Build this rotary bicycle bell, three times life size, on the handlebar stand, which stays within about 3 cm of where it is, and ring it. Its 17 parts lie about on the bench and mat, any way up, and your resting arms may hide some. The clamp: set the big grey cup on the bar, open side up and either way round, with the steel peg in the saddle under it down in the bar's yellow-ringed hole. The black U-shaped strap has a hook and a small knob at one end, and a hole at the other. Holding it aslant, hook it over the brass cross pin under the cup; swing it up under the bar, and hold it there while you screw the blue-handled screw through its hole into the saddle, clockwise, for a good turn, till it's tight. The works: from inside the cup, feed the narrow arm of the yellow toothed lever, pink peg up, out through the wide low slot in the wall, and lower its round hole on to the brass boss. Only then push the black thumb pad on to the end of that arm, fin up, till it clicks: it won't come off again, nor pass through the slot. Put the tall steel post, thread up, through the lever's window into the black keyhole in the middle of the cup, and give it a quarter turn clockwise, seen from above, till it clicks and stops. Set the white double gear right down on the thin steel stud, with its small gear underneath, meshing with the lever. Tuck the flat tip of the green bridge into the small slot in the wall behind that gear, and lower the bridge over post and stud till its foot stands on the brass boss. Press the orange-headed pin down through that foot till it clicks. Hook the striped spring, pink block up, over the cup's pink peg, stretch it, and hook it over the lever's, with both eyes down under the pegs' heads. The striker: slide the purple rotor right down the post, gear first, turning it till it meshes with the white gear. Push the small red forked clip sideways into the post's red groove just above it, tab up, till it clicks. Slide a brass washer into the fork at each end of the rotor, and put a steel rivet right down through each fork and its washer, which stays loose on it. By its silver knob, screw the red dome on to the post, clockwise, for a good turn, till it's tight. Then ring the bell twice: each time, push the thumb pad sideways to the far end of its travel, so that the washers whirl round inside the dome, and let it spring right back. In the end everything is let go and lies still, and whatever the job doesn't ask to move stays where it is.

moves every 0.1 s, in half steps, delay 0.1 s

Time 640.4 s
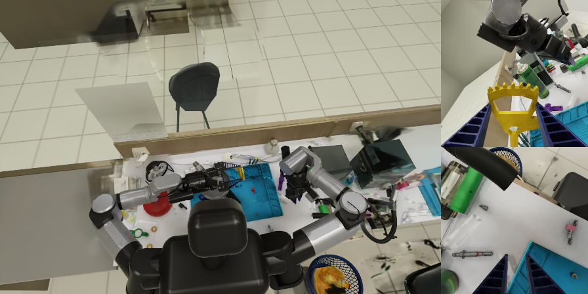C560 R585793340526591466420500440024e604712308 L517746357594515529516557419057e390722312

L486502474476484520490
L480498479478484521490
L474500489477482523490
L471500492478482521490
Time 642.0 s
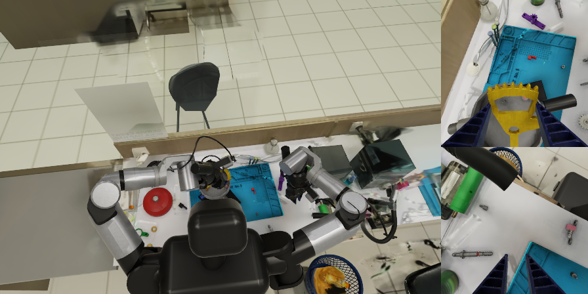C560 R585793340526591466420500440024e604712308 L497759361543585532546510412057e412681314

L486524527478480519490e543534539
L485524526478480519490e544546542
L486534524476480517490
L493536522478482514490
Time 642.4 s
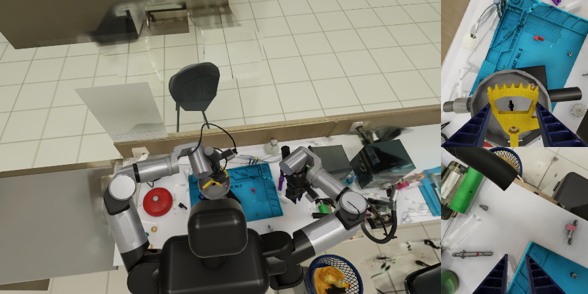C560 R585793340526591466420500440024e604712308 L494766366524595520558502419057e422687321

L491530516485486511490
L493526510494494505490e512538518
L498526506e496538517
L503526499
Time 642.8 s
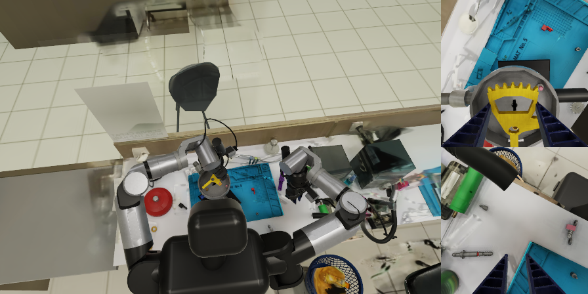C560 R585793340526591466420500440024e604712308 L492771368520597516562501421057e427692324

L504518498499500502490
L503516499
L499516502e497520508
L498516503e494524508
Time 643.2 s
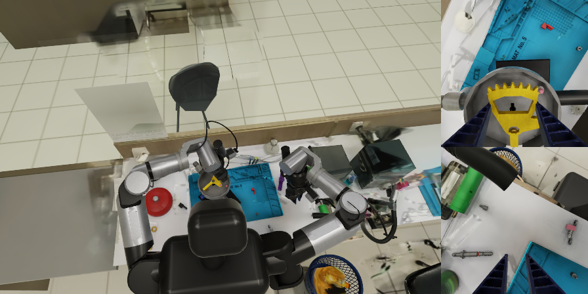C560 R585793340526591466420500440024e604712308 L493774368519597516562501421057e426695326

L501516498498498499490
L501512498
L503508499
L503504499
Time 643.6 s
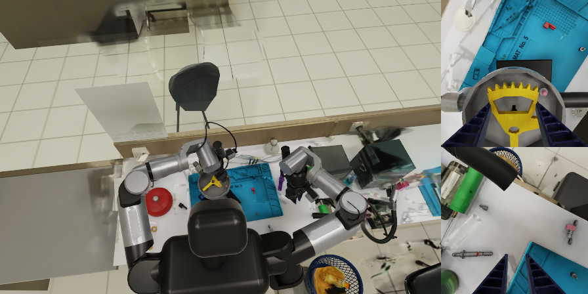C560 R585793340526591466420500440024e604712308 L493776368519597516563500422057e426697326

hold
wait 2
L496510499
L494516498501500498490
L491516496502498497490
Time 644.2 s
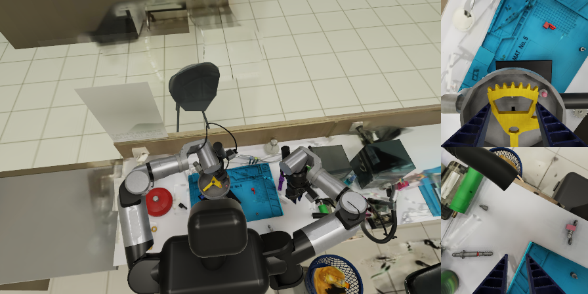C560 R585793340526591466420500440024e604712308 L493778368520597516562500422057e425698326

L492514494
L490512493
L488506492
L487504494
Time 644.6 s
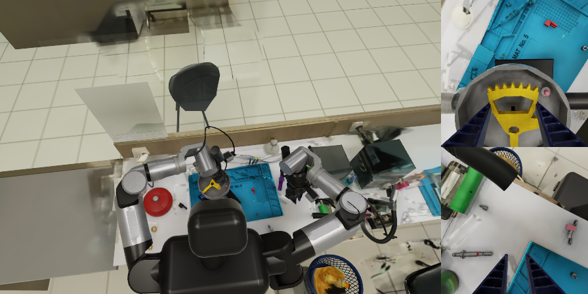C560 R585793340526591466420500440024e604712308 L490780366520596517563500422057e422698326

L488504492
L483506489
L480506484
L476508481
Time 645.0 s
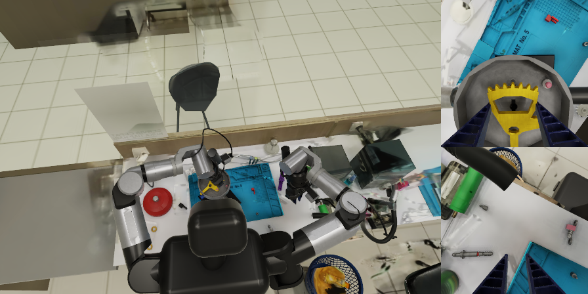C560 R585793340526591466420500440024e604712308 L488781364520596517563500422057e419698325

L476508481e468508493
L485506490e478508497
L496508495495500504490
L502510501490500510490
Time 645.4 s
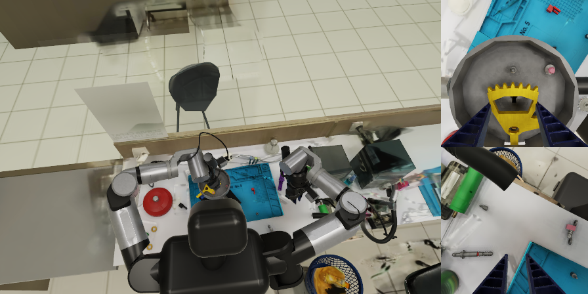C560 R585793340526591466420500440024e604712308 L485783361518597515563500422057e418700325

L502510501489500512490
L501508503492498512490
L501508503492498512490
L501508503491500513490
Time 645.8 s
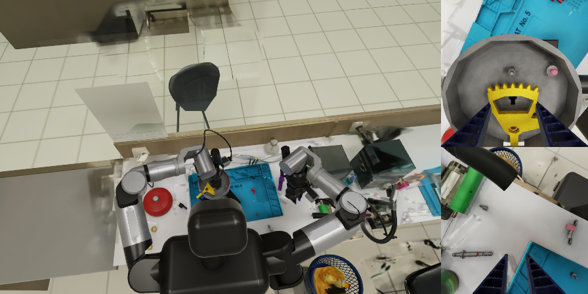C560 R585793340526591466420500440024e604712308 L485785362511599509563500422057e423701327

L501508503490500510490
L499508502493500507490
L499508502495500507490
L499510502494500508490
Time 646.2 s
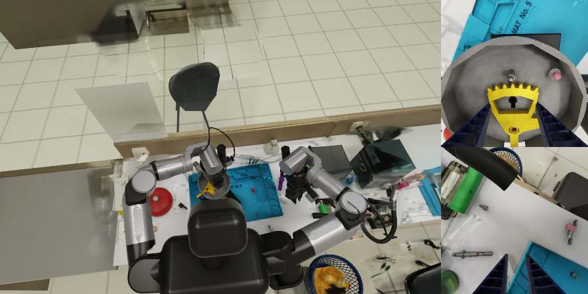C560 R585793340526591466420500440024e604712308 L485787362505600504563500422057e430702328

L499506502497498505490
L499504502
L498504499
L497504501
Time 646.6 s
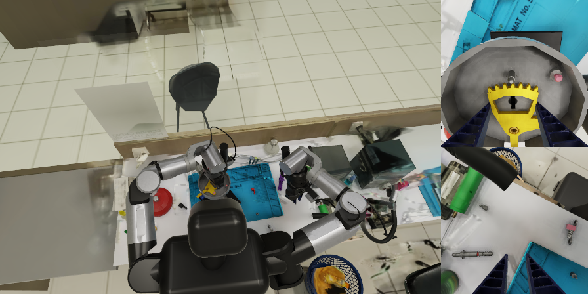C560 R585793340526591466420500440024e604712308 L485787362503600502563500423057e432703328

L497504501
L497504501
L497504501
L497504501
L497504501
L497504501
L497504501
L497504501
L497504501
L497504501499500502514
L497504501499500502510
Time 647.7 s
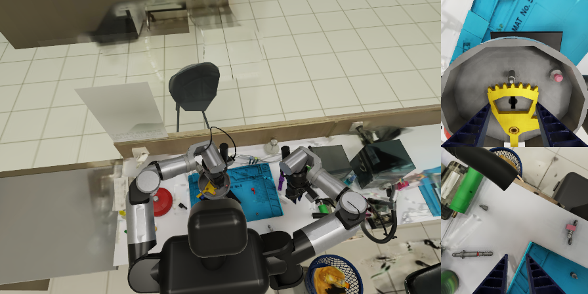C560 R585793340526591466420500440024e604712308 L485787362502600502563500423058e432703328

L498504499500500500508
L499504497
L499504497
L499504497
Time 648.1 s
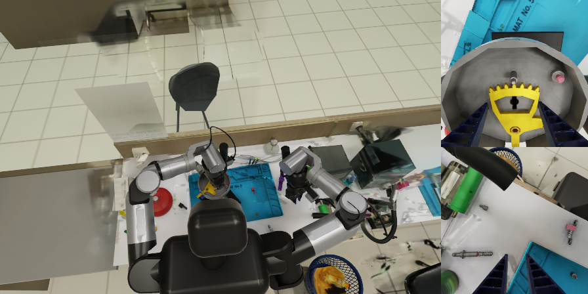C560 R585793340526591466420500440024e604712308 L485787362502600503564500423066e432702328

L496466495
L493426495499498502500
L467418499500482500500
L441438494501468498500
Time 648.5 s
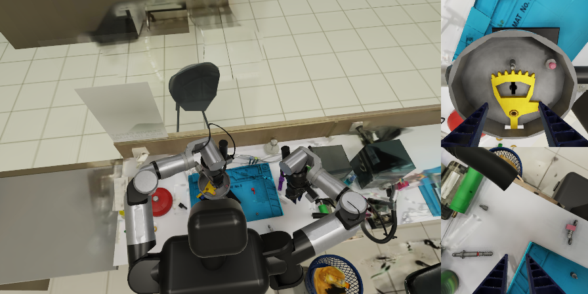C560 R585793340526591466420500440024e604712308 L480775361502600502570500429066e427698326

L426460488500466500500
L434468486500468500500e434490484
L451480491500476500500e452502489
L453484487500476500500
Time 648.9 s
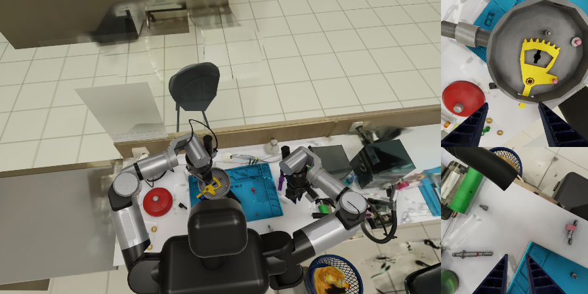C560 R585793340526591466420500440024e604712308 L468770359502600502583500444066e416694323

L442482485500470500500
L450484488500476500500
L450488485500476500500
L440490481498470499500
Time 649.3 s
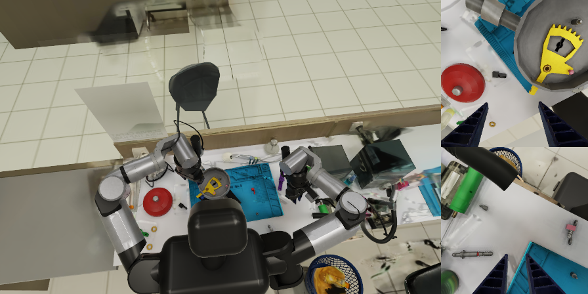C560 R585793340526591466420500440024e604712308 L456767356501600502593500464066e406693318

L449492487500476500500
L452496482499476502500
L441496477500470500500
L451496483498476499500
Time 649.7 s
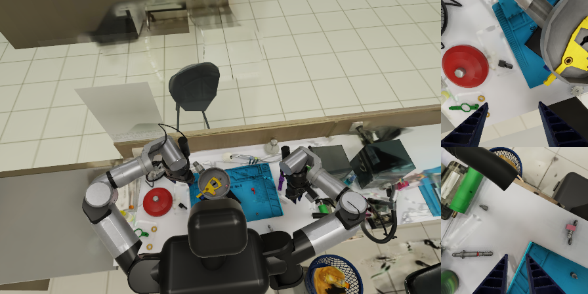C560 R585793340526591466420500440024e604712308 L446766353501600503598500482066e398692313

L456506482498474499500e464510475
L450514478500466500500
L451528479499462502500
L465538484498462499500
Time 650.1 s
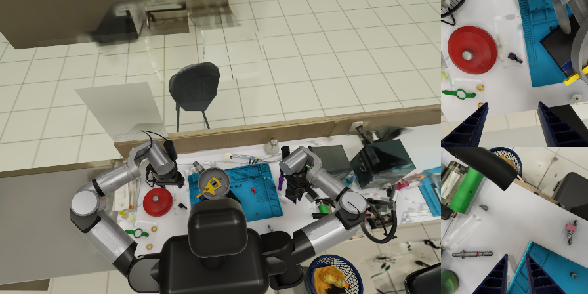C560 R585793340526591466420500440024e604712308 L437769349500600502600499505066e390693307

L480550486498462499500
L488556489499460502500
L500564490499462502500
L506570495498464499500
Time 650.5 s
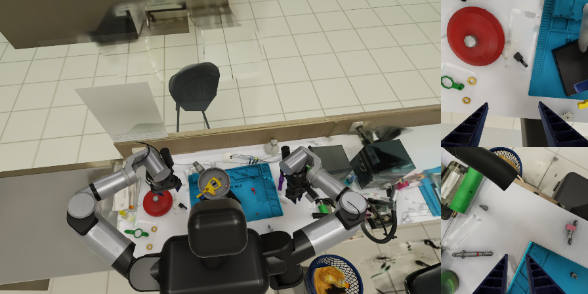C560 R585793340526591466420500440024e604712308 L435782347500600502593499537066e387697306

L506544495498480499500
L507544497499480502500
L513558502500470500500
L511552495497478501500
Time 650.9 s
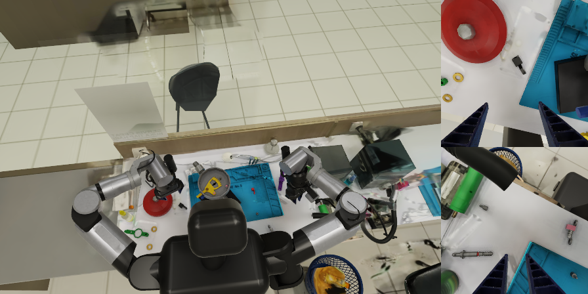C560 R585793340526591466420500440024e604712308 L437792347500600501585499552066e388700309

L511550498499476502500
L518560502500470500500
L511552498498478499500
L509548501500476500500
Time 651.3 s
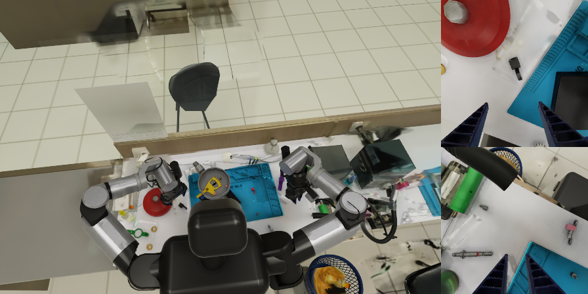C560 R585793340526591466420500440024e604712308 L440804346500600501573500568066e391706313

L511552502500472500500
L511552498497476501500
L503528502500488500500
L503522502500490500500e502520504
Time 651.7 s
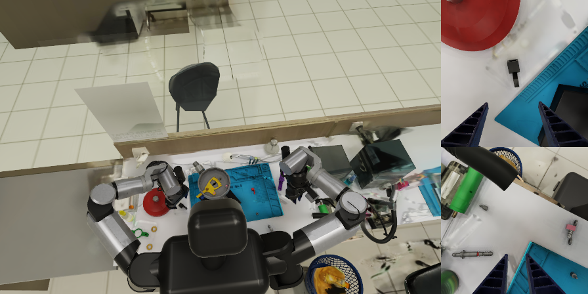C560 R585793340526591466420500440024e604712308 L442812346500600500564500577066e393710315

L505524503500486500500
L506524502500488500500
L504518505502490501500
L502516501500492500500
